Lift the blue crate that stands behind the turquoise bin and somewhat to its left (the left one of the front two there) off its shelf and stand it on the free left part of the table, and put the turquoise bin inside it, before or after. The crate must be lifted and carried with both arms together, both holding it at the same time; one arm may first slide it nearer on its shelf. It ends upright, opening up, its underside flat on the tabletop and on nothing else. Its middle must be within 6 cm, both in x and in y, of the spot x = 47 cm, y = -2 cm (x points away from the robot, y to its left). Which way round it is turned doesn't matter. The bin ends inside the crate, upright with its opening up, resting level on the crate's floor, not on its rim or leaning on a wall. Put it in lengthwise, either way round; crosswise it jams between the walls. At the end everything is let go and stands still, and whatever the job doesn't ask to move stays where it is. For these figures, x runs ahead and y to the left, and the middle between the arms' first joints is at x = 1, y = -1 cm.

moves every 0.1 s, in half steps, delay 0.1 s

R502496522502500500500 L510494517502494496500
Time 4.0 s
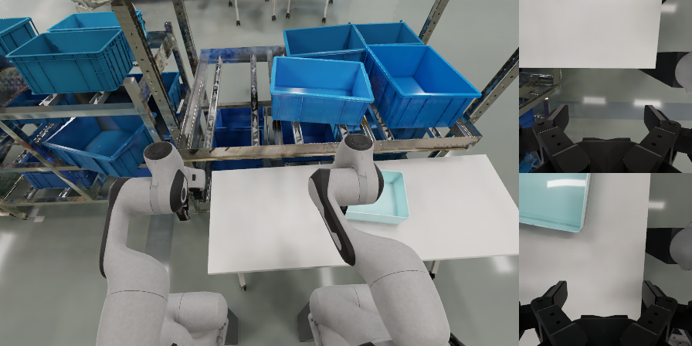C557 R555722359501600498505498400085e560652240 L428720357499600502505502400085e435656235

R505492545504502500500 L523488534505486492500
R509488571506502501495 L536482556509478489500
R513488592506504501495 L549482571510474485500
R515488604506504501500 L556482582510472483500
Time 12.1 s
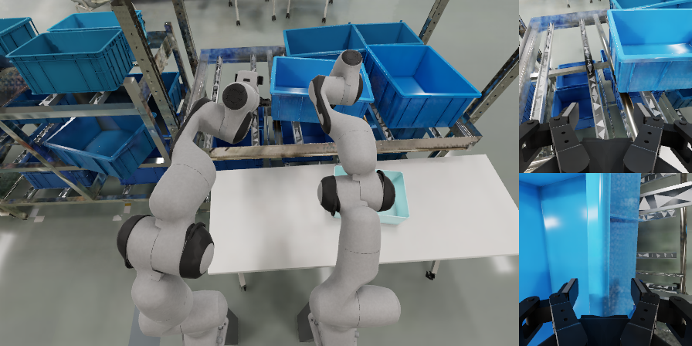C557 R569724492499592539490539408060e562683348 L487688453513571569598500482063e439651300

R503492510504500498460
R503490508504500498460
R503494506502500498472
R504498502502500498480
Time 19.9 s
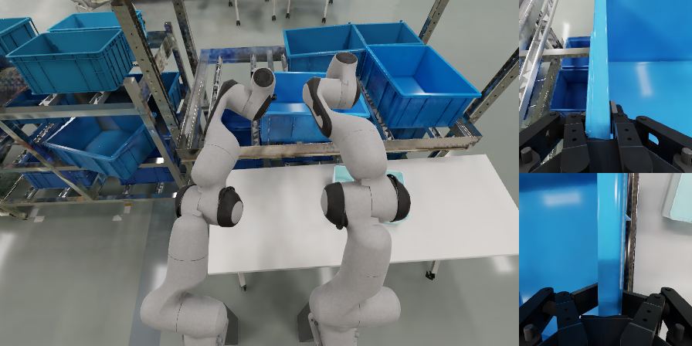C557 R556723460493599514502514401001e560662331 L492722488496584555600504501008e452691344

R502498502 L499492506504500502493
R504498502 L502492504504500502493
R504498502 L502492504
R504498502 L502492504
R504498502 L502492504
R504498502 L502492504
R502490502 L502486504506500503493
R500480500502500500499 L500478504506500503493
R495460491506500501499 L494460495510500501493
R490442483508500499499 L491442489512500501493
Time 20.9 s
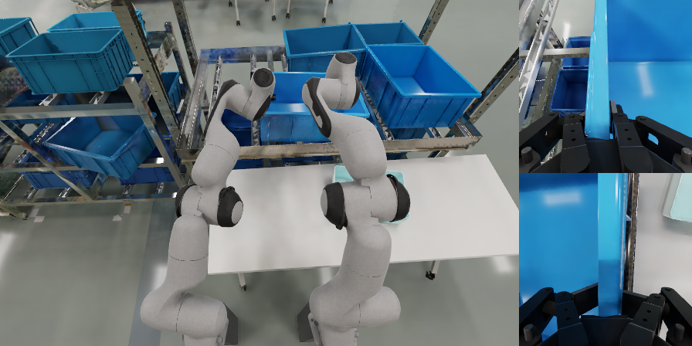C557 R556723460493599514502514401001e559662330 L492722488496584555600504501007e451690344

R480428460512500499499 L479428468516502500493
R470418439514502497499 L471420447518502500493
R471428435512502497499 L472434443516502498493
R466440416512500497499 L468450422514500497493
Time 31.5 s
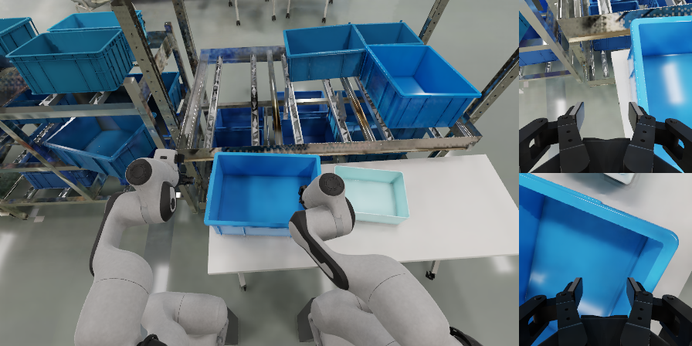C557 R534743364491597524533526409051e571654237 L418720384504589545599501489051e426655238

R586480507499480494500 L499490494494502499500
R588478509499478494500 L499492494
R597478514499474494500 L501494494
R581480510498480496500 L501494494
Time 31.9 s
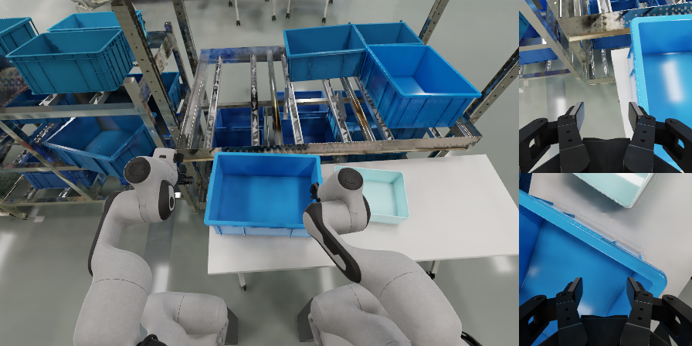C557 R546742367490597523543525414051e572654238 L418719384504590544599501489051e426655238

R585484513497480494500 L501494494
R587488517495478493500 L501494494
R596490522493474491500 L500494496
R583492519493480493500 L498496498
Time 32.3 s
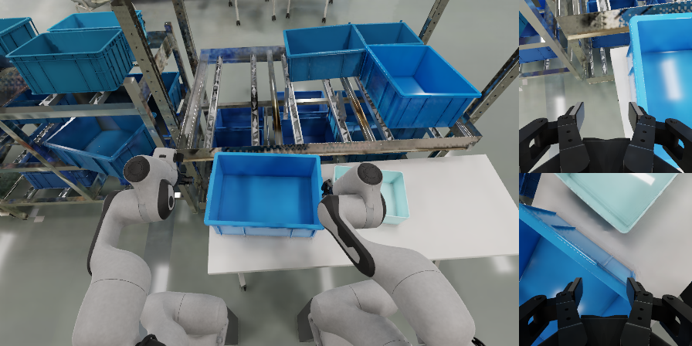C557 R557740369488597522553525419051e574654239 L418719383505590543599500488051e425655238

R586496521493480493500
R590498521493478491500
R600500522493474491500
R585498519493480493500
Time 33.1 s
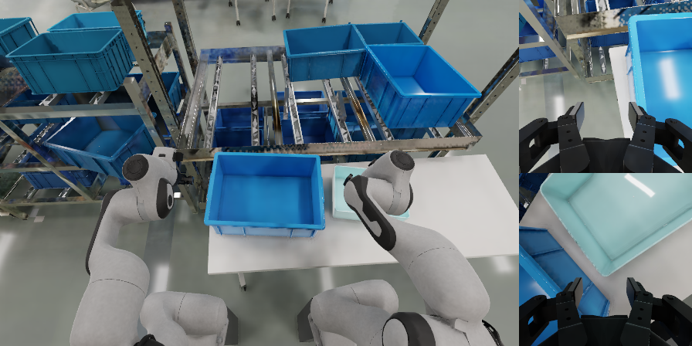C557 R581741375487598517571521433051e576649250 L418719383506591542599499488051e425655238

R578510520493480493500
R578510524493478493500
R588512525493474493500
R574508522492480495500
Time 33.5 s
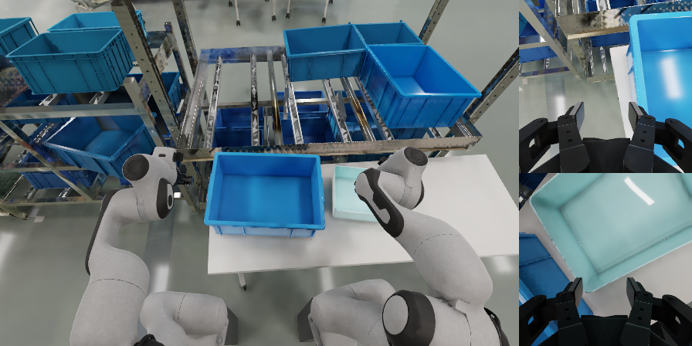C557 R593743378488598515578519440051e577647257 L418719383505591542599500488051e425655238

R576510522490480495500
R578510524490478495500
R586510527492476495500
R570508523492480497500
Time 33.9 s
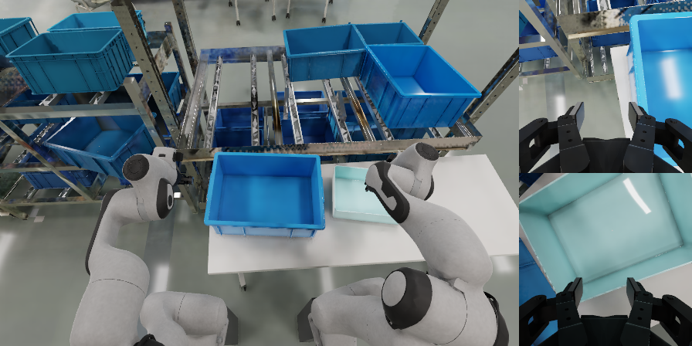C557 R605746381489599512585515449051e578646266 L418719383505591542599500488051e425655238

R570508523492480499500
R572510525492478499500
R582512528492476499500
R568508523492482499500
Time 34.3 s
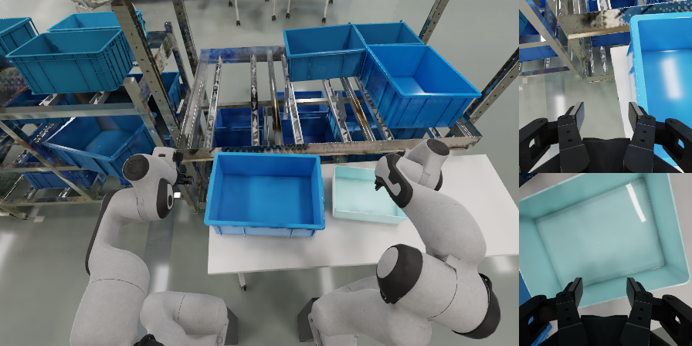C557 R616748385490599510590513459051e577645276 L418719383505591542599500489051e425655238

R574510524492482497500
R576510526492480497500
R584512527492478497500
R572510521492482497500
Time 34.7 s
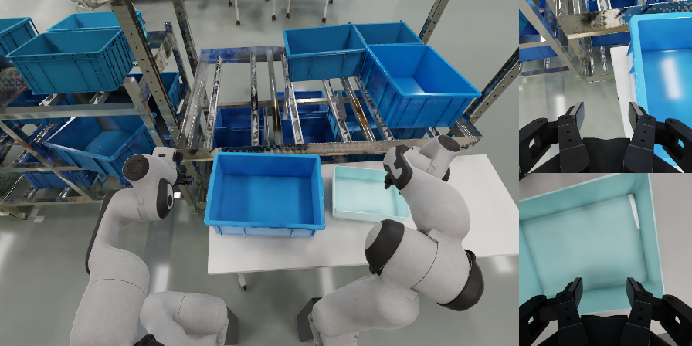C557 R627750388490599508594512468051e573645289 L418719383505591542599500489051e425655238

R568510521490484497500
R560508518490484497500
R559506514492486499500
R553504509494488499500
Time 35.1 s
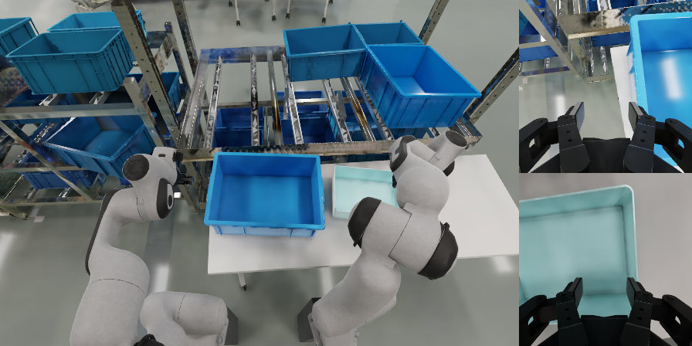C557 R637753391492600505597508477051e568647304 L418719383505591542599500489051e425655238

R544504506496490502500
R532502505496492504500
R523498506497494506500
R517496506497496506500
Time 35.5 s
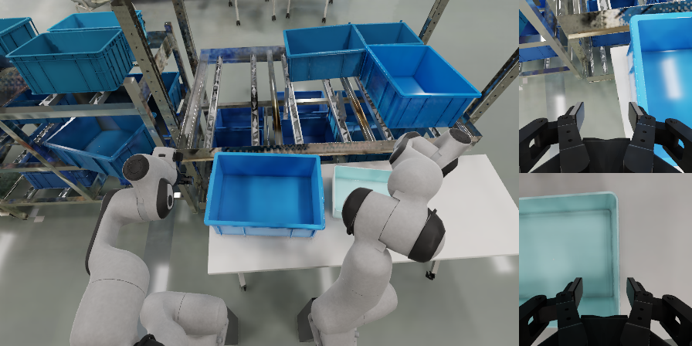C557 R644754392494600502598506482051e567651312 L418719383505591542599500489051e425655238

R516494506
R516496506500496504500
R517496506
R516496504
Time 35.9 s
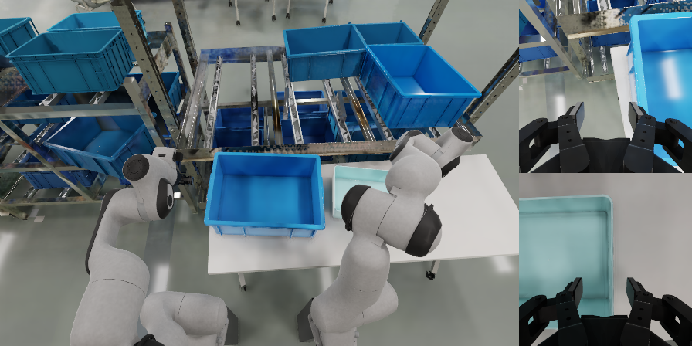C557 R646755393495600501599506485051e567652315 L418719383505591542599500489051e425655238

R510494501
R506494501
R500492500499500506500
R500492502499500506500
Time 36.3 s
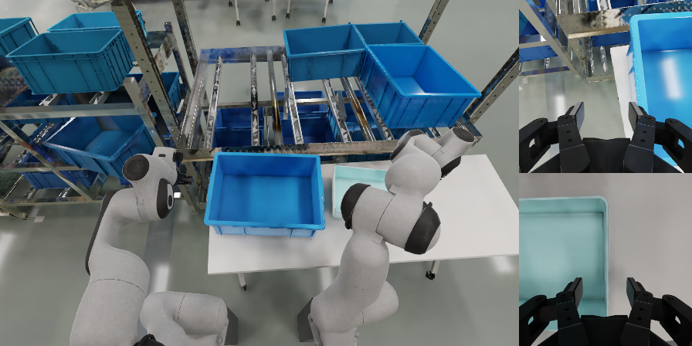C557 R648755394495600501599505485051e567653316 L418719383505591542599500489051e425655238

R500492500499500506500
R500492500499500506500
R500492498499500506500
R500492498501500506500
R502492498501500506500
R500492498501500506500
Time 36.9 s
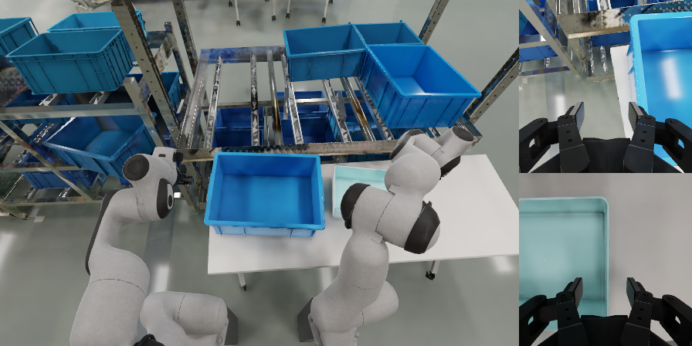C557 R648755394495600501599505486051e567653317 L418719383505591542599500489051e425655238

R500492500501500506500
R500492500501500506500
R500492500501502506500
R500490500501502506500
R500490500
R500490500
R500490500
R500492500
R500492500
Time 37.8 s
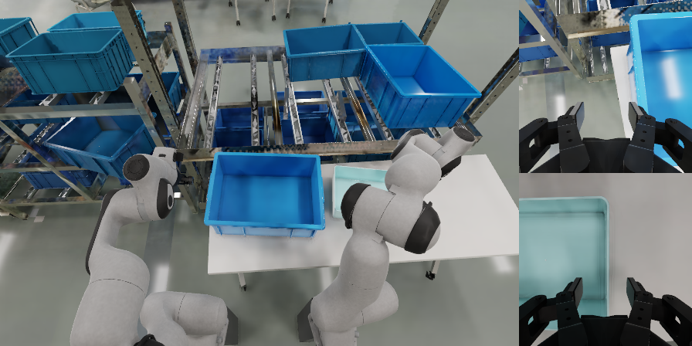C557 R648755394494600501599506486051e568653317 L418719383505591542599500488051e425655238

R500494500
hold
hold
hold
hold
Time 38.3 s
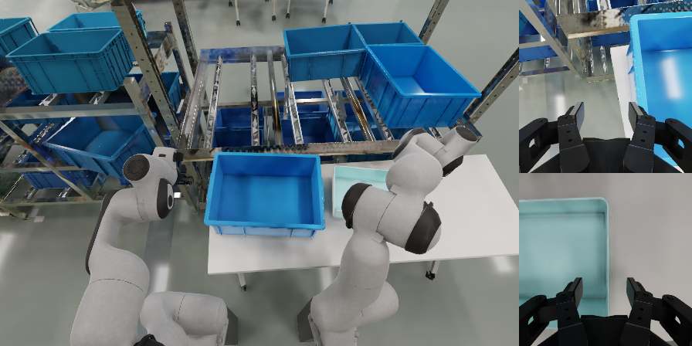C557 R648754394493600501599507485051e568653317 L418719383505591542599500488051e425655238

hold
hold
hold
hold
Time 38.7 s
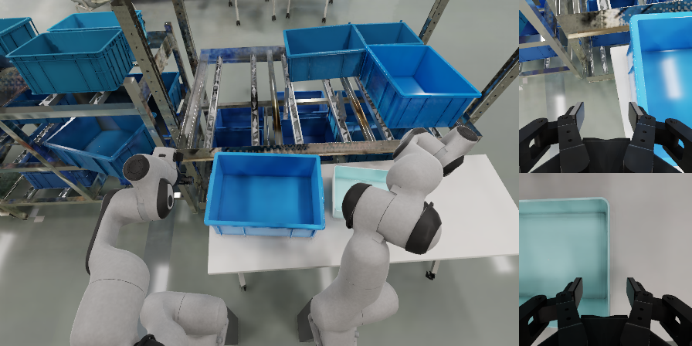C557 R648754394492600501599508485051e568653317 L418719383505591542599500488051e425655238

hold
R498524498
R497546494
R497574490498498500500
R499596486
R501590488
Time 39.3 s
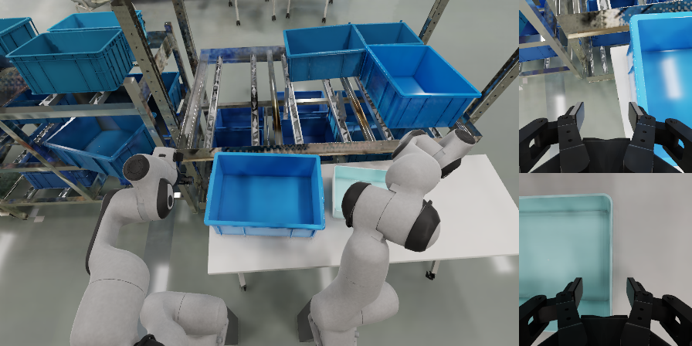C557 R647759393490600501599510486051e568654319 L418719383505591542599500488051e425655238

R503588490
R505580494
R504566498
R504554498
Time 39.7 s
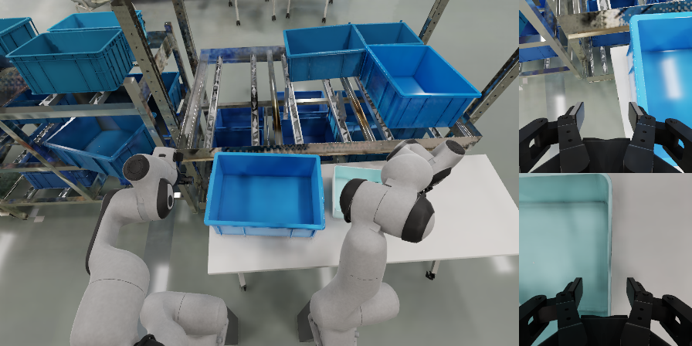C557 R646773392490600500599510486051e569658324 L418719383505591542599500488051e425655238

R504532498503500494460
R504516500505500494460
R502504500504500496460
R500500500504500496465
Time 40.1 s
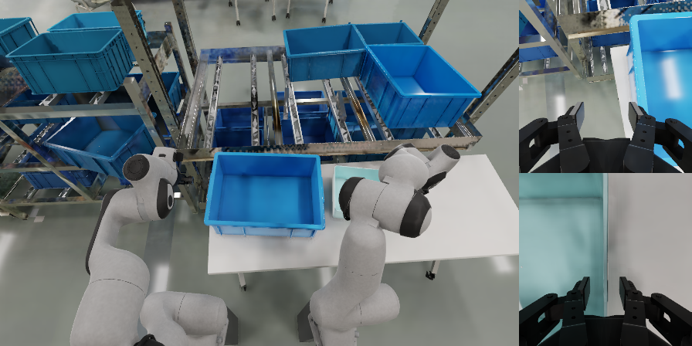C557 R647778392491600499599509486027e569660327 L418719383505591542599500488051e425655238

R500498500504500496481
R500498500504500496489
R500498500504500496494
R500498500504500496494
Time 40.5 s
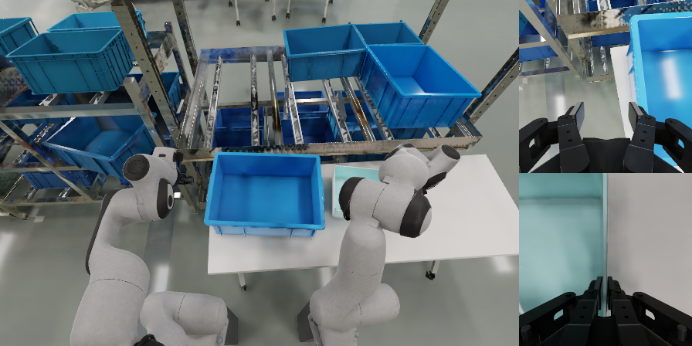C557 R647778392491600499599509486006e570660327 L418719383505591542599500488051e425655238

R500498500504500496494
hold
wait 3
R494486497
R492472497
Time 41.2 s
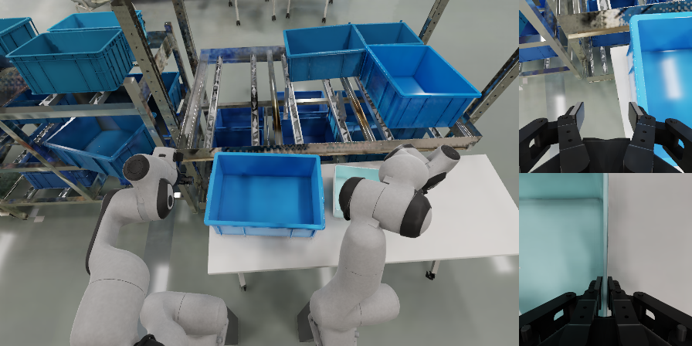C557 R648778392492600501599508486006e570660327 L418719383505591542599500488051e425655238

R492440497
R492408497
R490366495498498502494
R489336493
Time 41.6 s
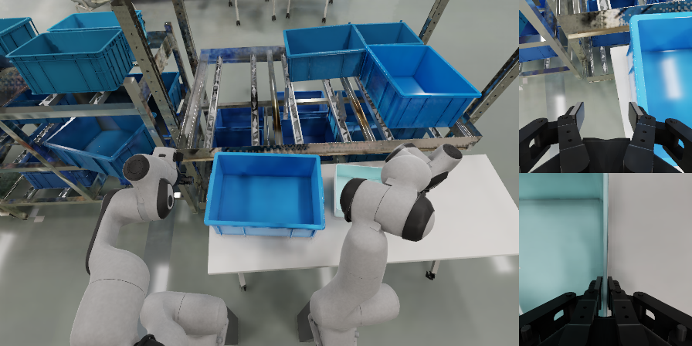C557 R649773393494600502599506488006e570658323 L418719383505591542599500488051e425655238

R487320493495500506494
R489314491495502506494
R487320489496502504494
R487328487494502501494
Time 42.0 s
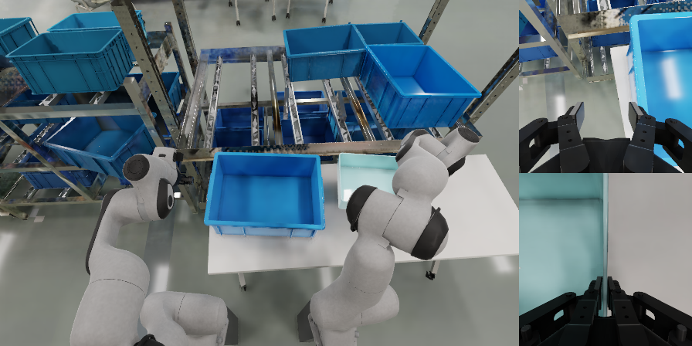C557 R648750394493600504599508490006e570651312 L418719383505591542599500488051e425655238

R469352485492502501494
R451372483490504501494
R429410483490504499494
R411438483490504499494
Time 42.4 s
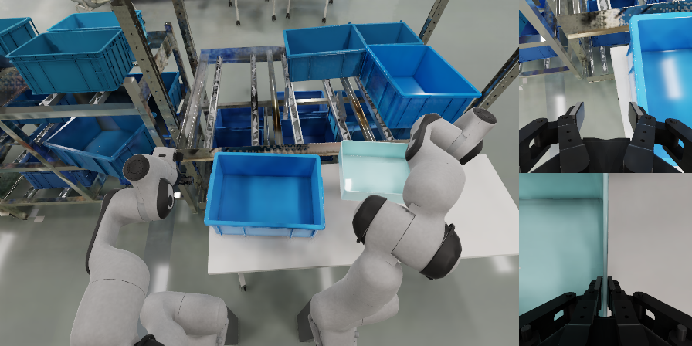C557 R644730394492600505599508492006e571647302 L418719383505591542599500488051e425655238

R408460480492504501494
R402476476492504501494
R400482472494504501494
R401486470494504501494
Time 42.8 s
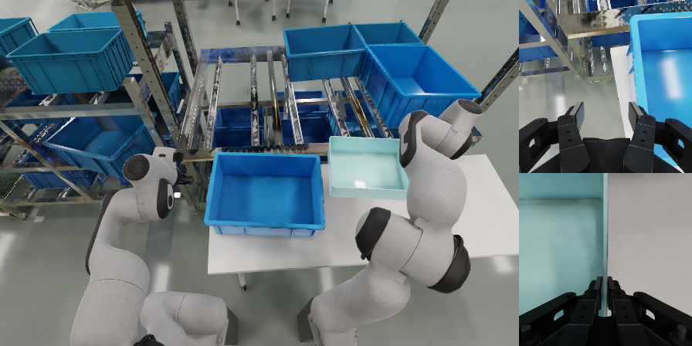C557 R631725395493600503599507492006e571645294 L418719383505591542599500488051e425655238

R426484472496504502494
R426484474
R426486476496504498494
R416486479496504498494
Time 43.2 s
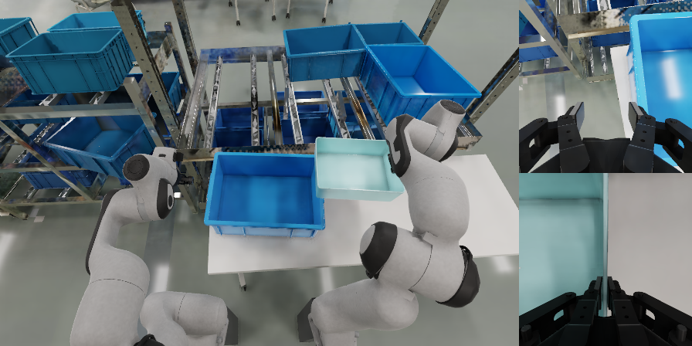C557 R618725394491600502599509493006e571644286 L418719383505591542599500488051e425655238

R434486481496506498494
R432486481498506496494
R432486481498506496494
R422488480498506496494
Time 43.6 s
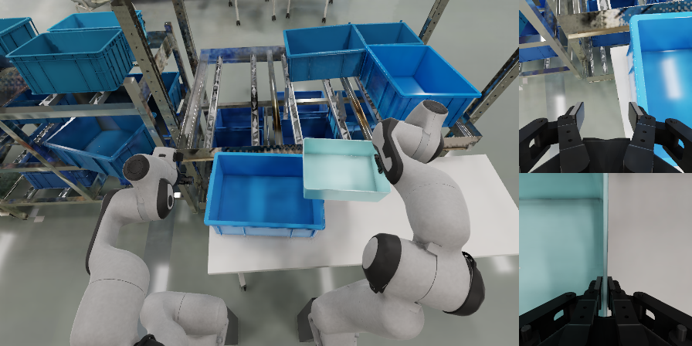C557 R606725394491600501599509494006e572644281 L418719383505591542599500488051e425655238

R440488480498504496494
R438486482498504496494
R434486481498506496494
R423486482498506496494
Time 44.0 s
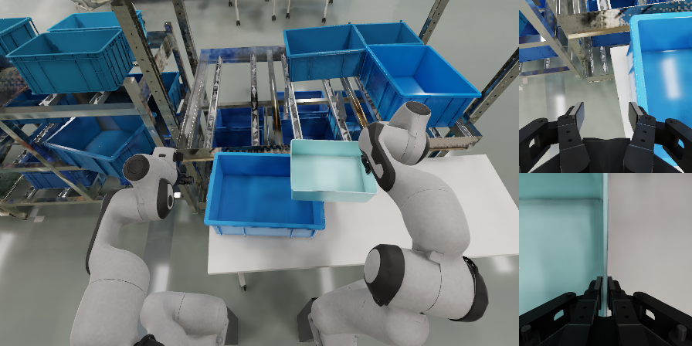C557 R594725394490600501599510495006e572644277 L418719383505591542599500489051e425655238

R441486484498506496494
R439488484498506496494
R437488484498506496494
R427488484496506496494
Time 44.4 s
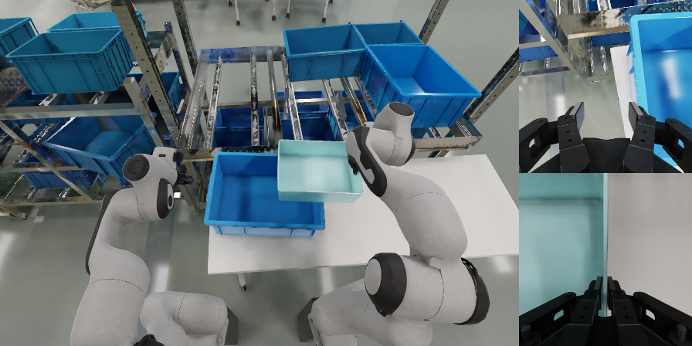C557 R582725393490600501599510495006e571644275 L418719383505591542599500489051e425655238

R443488486498506496494
R439486488498506496494
R435486487498506496494
R423486486498506496494
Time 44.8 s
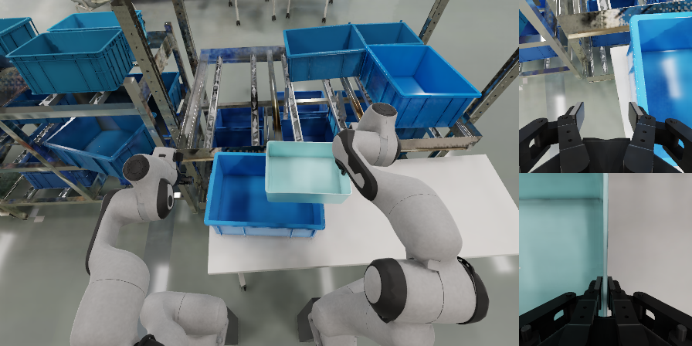C557 R571726393491600501600509496006e571644274 L418719383505591542599500489051e425655238

R441486488498506498494
R437488488498506498494
R433488489500506500494
R421488490500506500494
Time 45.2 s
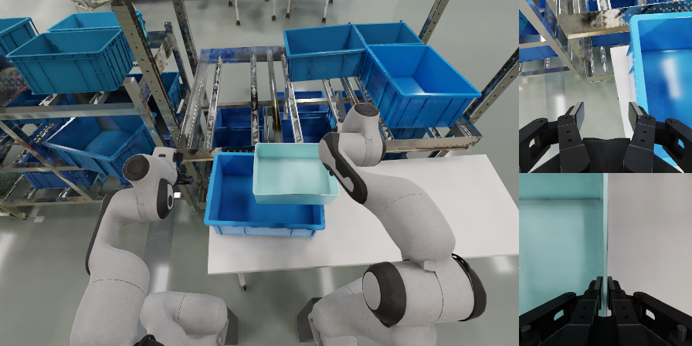C557 R560726393492600500600508497006e570643274 L418719383505591542599500489051e425655238

R435486489500506500494
R431488489498508502494
R427490490498508502494
R422494492498508502494
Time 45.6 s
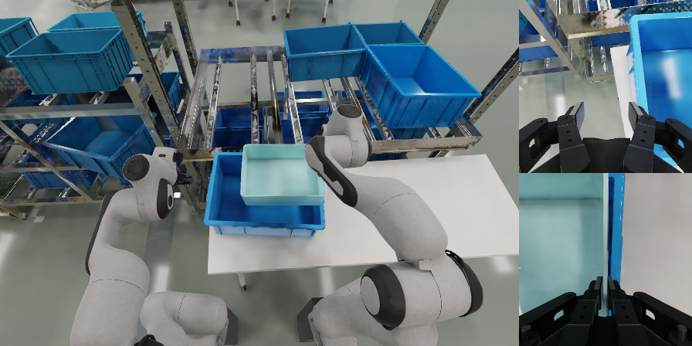C557 R548726392493600501600507498006e569643274 L418719383505591542599500489051e425655238

R436494493498508500494
R444498494498508500494
R452500497498508500494
R458500500496508502494
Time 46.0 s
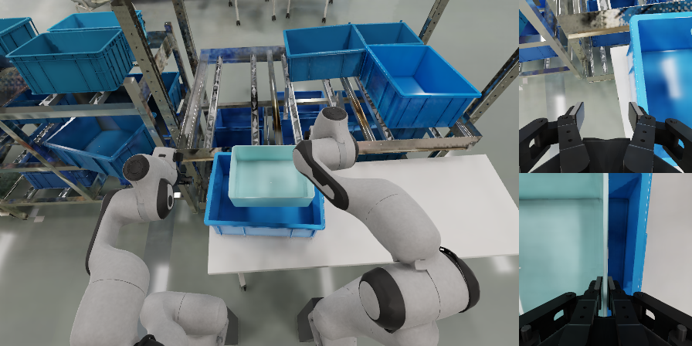C557 R538726391492600502600508499006e568643274 L418719383505591542599500489051e425655238

R464500502496508500494
R469500505496508500494
R475500508496510500494
R477502508496510500494
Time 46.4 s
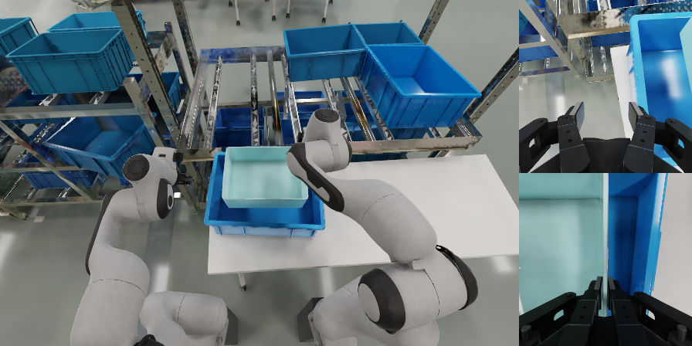C557 R532727390492600502600508499006e567643274 L418719383505591542599500489051e425655238

R479500506496510500494
R479500506496508500494
R479500506496508500494
R481500506496508500494
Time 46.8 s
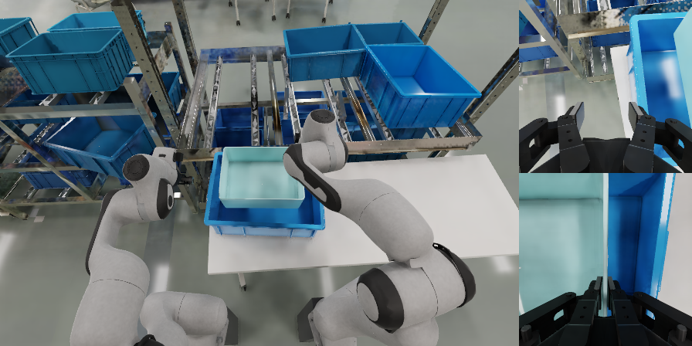C557 R529727390492600502600508499006e567643275 L418719383505591542599500489051e425655238

R487498507496508498494
R491498507496508498494
R495496508496508498494
R497496508496508500494
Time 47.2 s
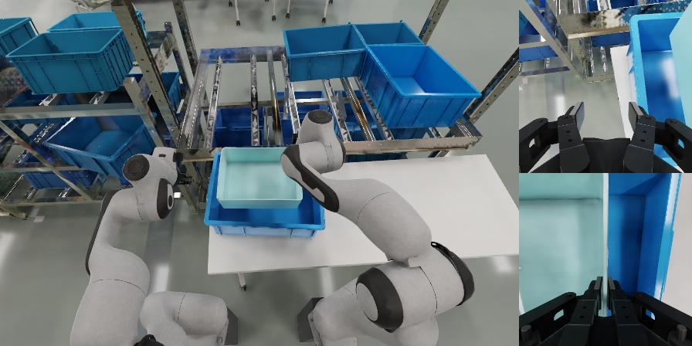C557 R528728390492600502600508499006e566643275 L418719383505591542599500489051e425655238

R497496508496508500494
R497496508496508500494
R497496508496508500494
R497496508496508500494
R499496508496508500494
R499494508498506498494
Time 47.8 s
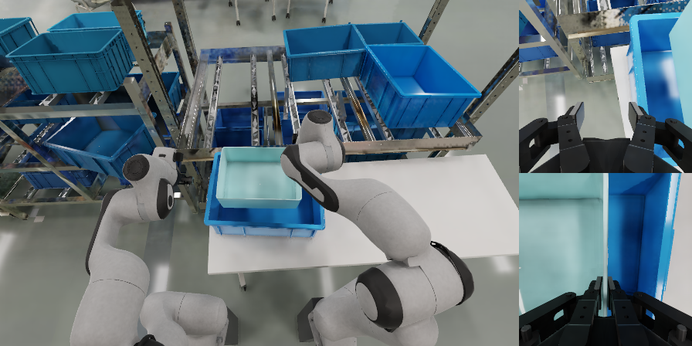C557 R527728390492600501600508497006e566643276 L418719383505591542599500489051e425655238

R501494506
R502494504
R504494502
R504494502
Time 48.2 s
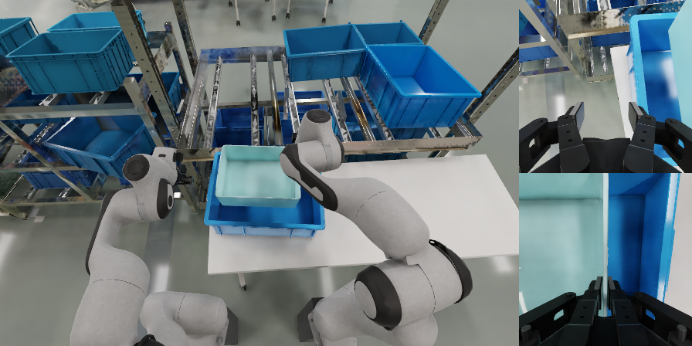C557 R527728391492600501600508495006e566643277 L418719383505591542599500489051e425655238

R504494502
R504496502
R504496502
R504496502
R504496500
R504496500
R506496501
R506496501
R506498501
R504498500
R504498498
R506520499496500498494
R506544499
R506572497
R504592496496498500494
R505604494
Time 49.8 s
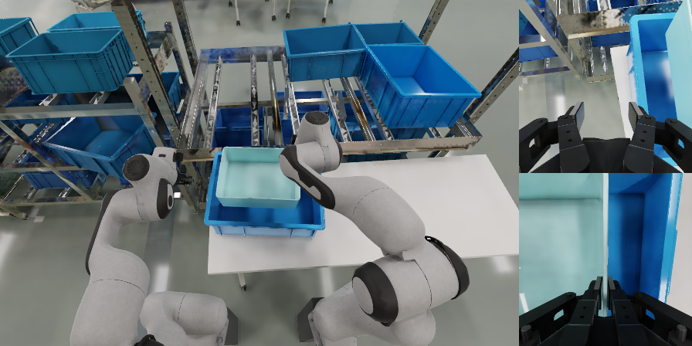C557 R527733391493600500600507494006e565643279 L418719383505591542599500489051e425655238

R505580494
R502578496
R502578496
R502586496
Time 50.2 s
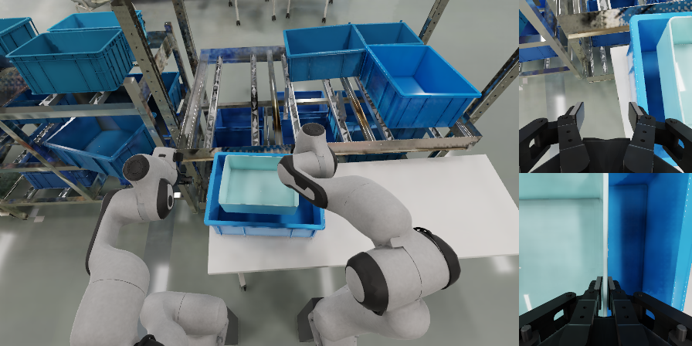C557 R527747391493600499600506493006e562643283 L418719383505591542599500489051e425655238

R503570494
R503576494
R502580496
R502580496
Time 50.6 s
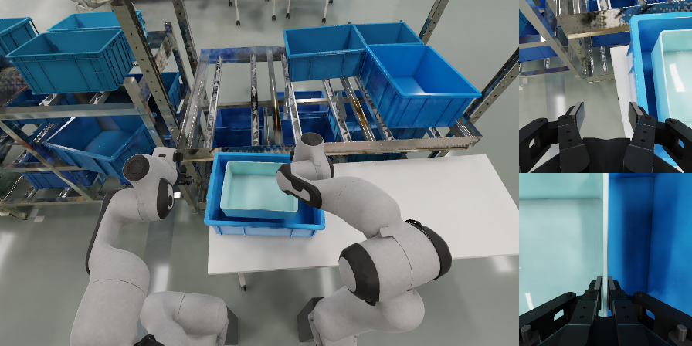C557 R527758391493600499600507493006e560643288 L418719383505591542599500489051e425655238

R502578496
R502572496
R502558496
R502548496
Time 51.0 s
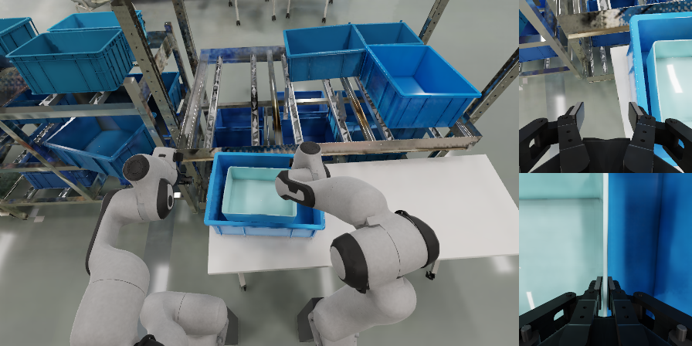C557 R527769391493600499600507493006e556644294 L418719383505591542599500489051e425655238

R502532496
R503520494
R503510494502494502524
R501504494502494502524
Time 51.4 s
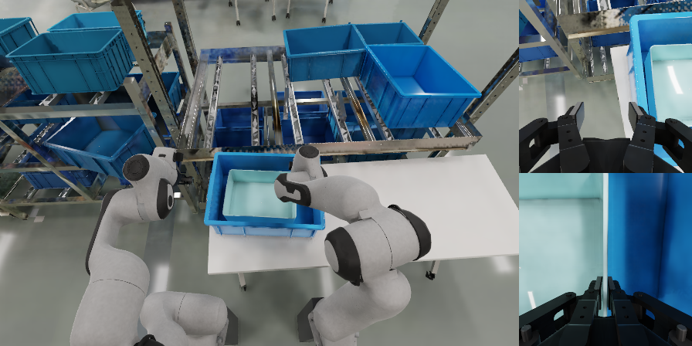C557 R528774391493600498600506493006e554645297 L418719383505591542599500489051e425655238

R501502494502494502524
R503502492500494500513
R503504490
R503504490
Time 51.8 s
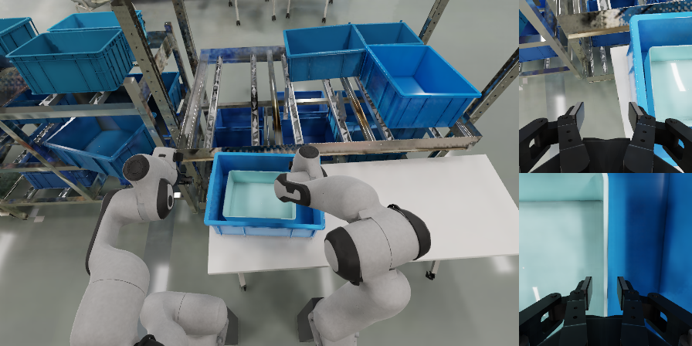C557 R527774392493600499600507493030e554645297 L418719383505591542599500489051e425655238

R505504490
R505504490
R505504490
R505504490
R505504490
R505482490
R505460490
R503418490
R505378490
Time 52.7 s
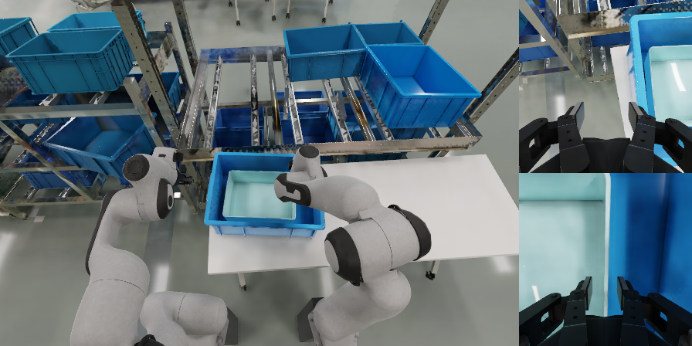C557 R527773392493600499600507494030e555645296 L418719383505591542599500489051e425655238

R507350491
R509338491
R513340489
R515346489
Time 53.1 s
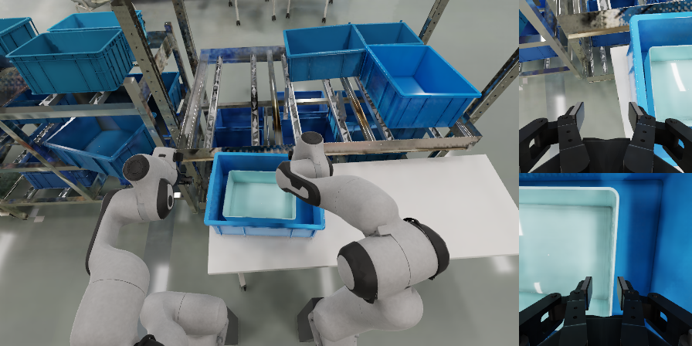C557 R526754392491600498600509497030e560643287 L418719383505591542599500489051e425655238

R515374491501504494500
R515400493501504494500
R515440493501504492500
R515472493499504492500
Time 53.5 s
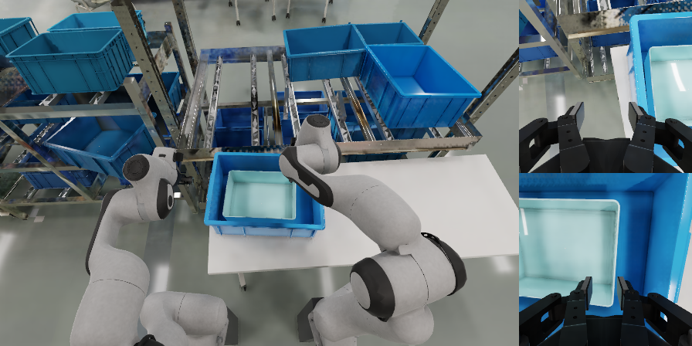C557 R526735391489599499599511497030e564643280 L418719383505591542599500489051e425655238

R515490491499504490500
R515496491499504490500
R515496493499504490500
R515496493499506492500
R515496493499506492500
R515496493499504492500
